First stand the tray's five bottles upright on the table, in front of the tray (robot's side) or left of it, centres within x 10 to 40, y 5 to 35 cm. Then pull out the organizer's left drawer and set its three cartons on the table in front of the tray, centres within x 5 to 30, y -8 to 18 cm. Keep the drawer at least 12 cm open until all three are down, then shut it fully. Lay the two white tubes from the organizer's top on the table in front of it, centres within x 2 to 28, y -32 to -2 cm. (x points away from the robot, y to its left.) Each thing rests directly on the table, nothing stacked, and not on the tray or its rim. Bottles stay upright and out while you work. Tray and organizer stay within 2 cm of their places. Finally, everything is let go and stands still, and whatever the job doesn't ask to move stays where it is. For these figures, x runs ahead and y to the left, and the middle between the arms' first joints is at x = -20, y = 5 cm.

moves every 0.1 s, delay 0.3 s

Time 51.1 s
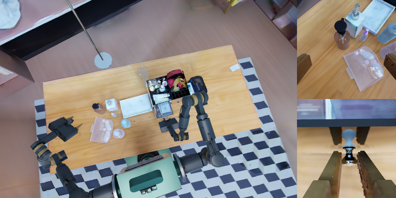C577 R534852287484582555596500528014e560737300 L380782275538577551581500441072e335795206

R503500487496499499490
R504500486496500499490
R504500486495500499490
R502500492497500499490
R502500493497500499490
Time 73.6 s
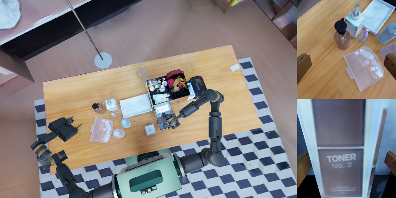C577 R533853282500600501596499528065e592738309 L380782275538577551581500441072e335795206

R500500499500500500489
R500500500500500500489
R500500500500500500489
R500500500500500500489
R500500500500500500495
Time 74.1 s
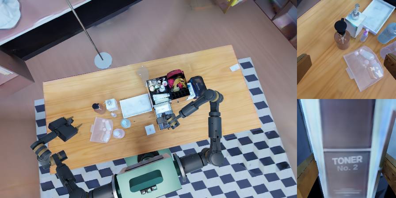C577 R532853282500600501596500528049e591738309 L380782275538577551581500441072e335795206

R500500500500500500495
R500493500500500500495
R500486500500500500505
R499471500
R499458500
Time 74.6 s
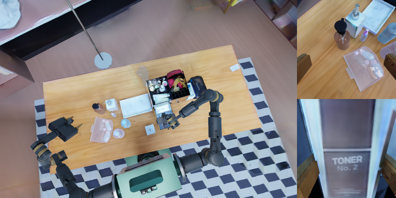C577 R532853282500600501596499528048e591737308 L380782275538577551581500441072e335795206

R498453501
R499453501
R484463503
R468474504
R464477504e470481489
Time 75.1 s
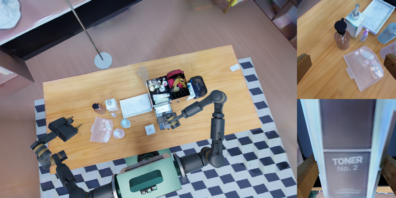C577 R533835281501600501596499528049e595727304 L380782275538577551581500441072e335795206

R463476503e469478486
R464475506
R464476504
R463477503e470483484
R464477503e469480479
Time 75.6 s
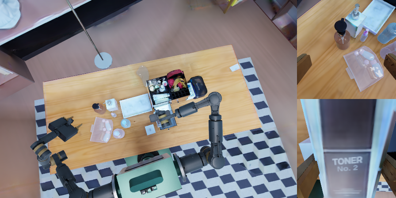C577 R517820283501600501596499528048e586718299 L380782275538577551581500441072e335795206

R480487502
R495498501
hold
hold
R499500500e499500500
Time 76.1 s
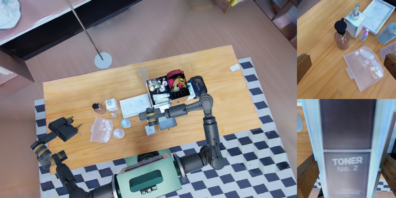C577 R502810285500600501596499528048e573712293 L380782275538577551581500441072e335795206

R499503500500503500500e498501500
R498506501500507500500e496502501
R496510501500510500500e494504501
R495513501500513500500e492506502
R495515502500516499500e491508503
R494517502499518499500e489509502
R493519502499519500500e488509502
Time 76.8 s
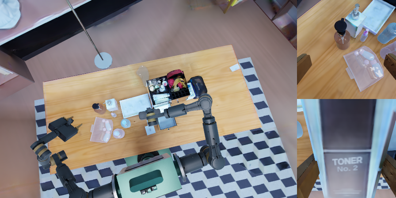C577 R501813285501600501599499516048e572713293 L380782275538577551581500441072e335795206

R493521502500520500500e488510502
R493522501500522499500e487511502
R493523501500523499500e486512502
R492524501500523500500e486512502
R493524500500523500500e486512501
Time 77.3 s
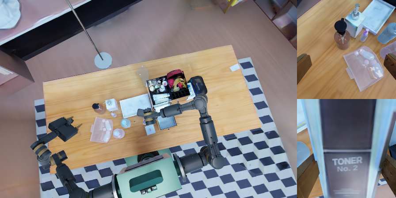C577 R497823286502600500598499478048e566718294 L380782275538577551581500441072e335795206

R493524500500523499500e486513501
R494523500500523499500e486513501
R494523500501522500500e487512500
R494522499501521500500e488512500
R494521498500520500500e488512500
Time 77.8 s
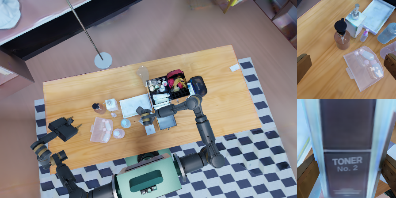C577 R493836287502600500578498437048e559725295 L380782275538577551581500441072e335795206

R495520499500519500500e489511499
R496518499500517500500e490510499
R496515498500514500500e492509499
R496512499500512500500e493508499
R497510499500510500500e494506499
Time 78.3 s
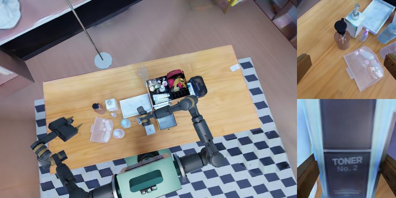C577 R490847287502600500547499412048e552731295 L380782275538577551581500441072e335795206

R498508499500507500500e495504499
R499504499500503500500e497502500
Re499501500
hold
hold
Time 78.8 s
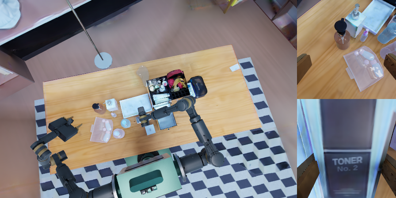C577 R488853286502600500529499404048e549734295 L380782275538577551581500441072e335795206

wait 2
R500504500
R500508500
R500507500
R500504500
R500502500500501500516
R500501500500501500516
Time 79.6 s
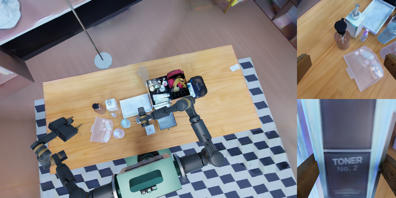C577 R488855286502600500529499404048e549735295 L380782275538577551581500441072e335795206

R500500500500500500509
hold
hold
hold
R500488500
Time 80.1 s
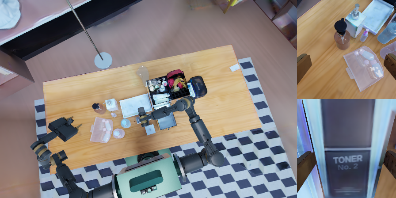C577 R488856286502600500528499404064e549735295 L380782275538577551581500441072e335795206

R500476500
R512473491500500500508
R525473483500500500508
R530472480
R529471481
R529473480
R529473480
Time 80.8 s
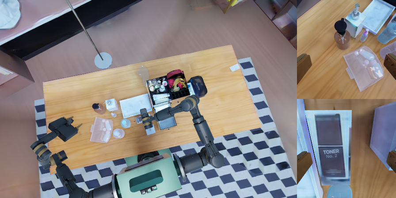C577 R496842280502600499529499404071e556723292 L380782275538577551581500441072e335795206

R529472481
R529472480
R516484490
R503496499
hold
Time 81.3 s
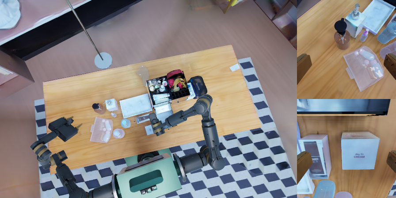C577 R511829270502600499529499404071e567709288 L380782275538577551581500441072e335795206

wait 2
R502500502501500500500e501499500
R505503507503500500500e502501502
R509506514504500499500e504504505
R513508519506500498500e505506507
R516510523508501498500e506508509
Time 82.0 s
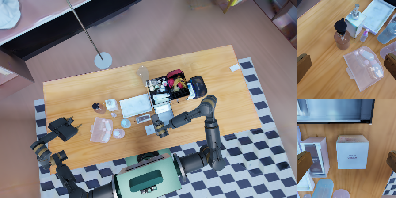C577 R514826270502600501529501404071e571706286 L380782275538577551581500441072e335795206

R518511525508500498500e508510511
R519511526509500498500e510511512
R519511527510500499500e510513513
R517511525510500500500e511513512
R514510524510500502500e512514512
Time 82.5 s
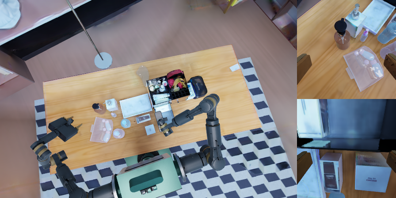C577 R521831282505599515529513405071e575710290 L380782275538577551581500441072e335795206

R512510519509500503500e513514512
R509508516508499504500e512514511
R508508513507499504500e513514510
R505506510506499505500e511513509
R503505506505499506500e511512508
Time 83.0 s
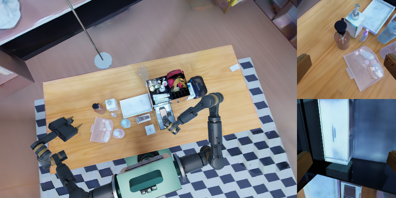C577 R528836295501594534528533410071e581717297 L380782275538577551581500441072e335795206

R501503504504500505500e509511507
R501504501502500504500e507509506
R500502500502499504500e506506503
Re503503502
Re501501501
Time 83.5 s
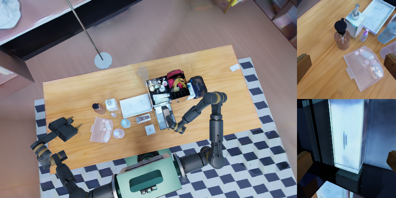C577 R530838299491590543525544414071e586723301 L380782275538577551581500441072e335795206

hold
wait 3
R499515502498500500500e499511505
R500541504494499499500e496529513
R502545503493499498500e497531513
R503523501496500498500e498517507
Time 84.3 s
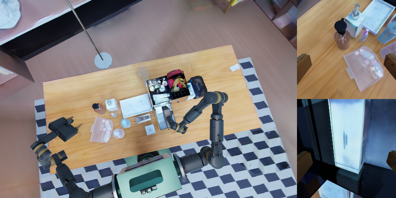C577 R530840299489589544525545414071e587725303 L380782275538577551581500441072e335795206

R501504500
hold
hold
hold
hold
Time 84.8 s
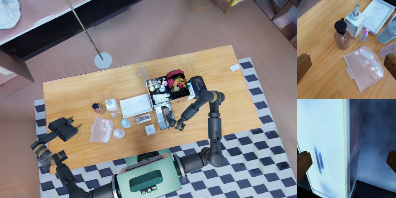C577 R530853300490592538526539412071e586734307 L380782275538577551581500441072e335795206

R500501501
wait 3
R500502499
R501503497
R501502496
R501501495
R502500493498500500500
R503500491496500499500
R503499491495500498500
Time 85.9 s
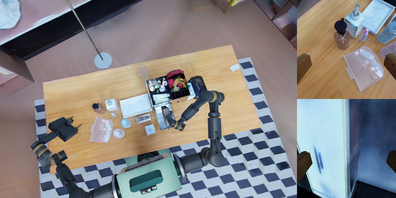C577 R530853300490592539526540412071e586735307 L380782275538577551581500441072e335795206

R503499491495500499500
R503499491495500499500
R503499491495501498500
R503500491495501498500
R503500491495500499500
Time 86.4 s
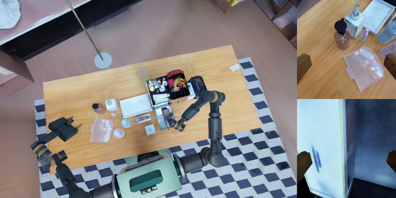C577 R531852296492594532527533410072e587733306 L380782275538577551581500441072e335795206

R503499491495500499500
R503499490494500499500
R503499490495500498500
R504499490495501498500
R503499490495500499500
